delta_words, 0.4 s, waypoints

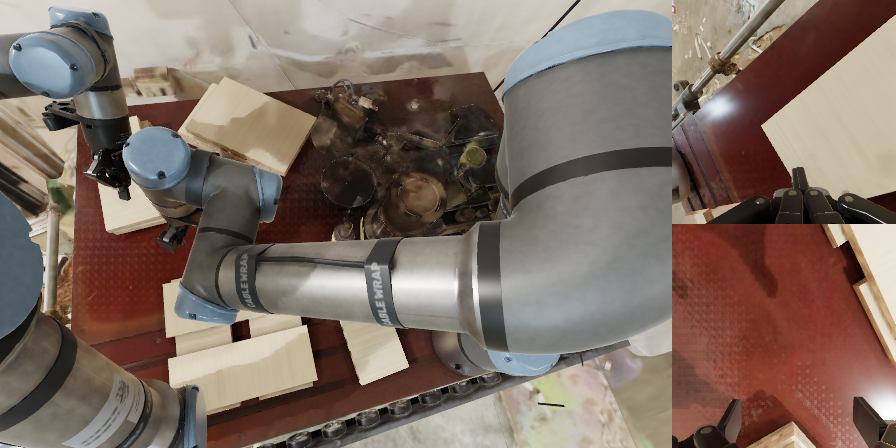R -235 665 231, -18 98 6, -31 0 -95, 88. L -373 650 284, -6 82 -57, 26 57 78, 0. Camera 747, 10 93 34, 99 -11 0

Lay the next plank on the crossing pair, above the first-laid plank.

R left 72 up 3 away 112 ccw 27 tipright 1 L left 83 up 4 away 42 ccw 26 tipleft 1
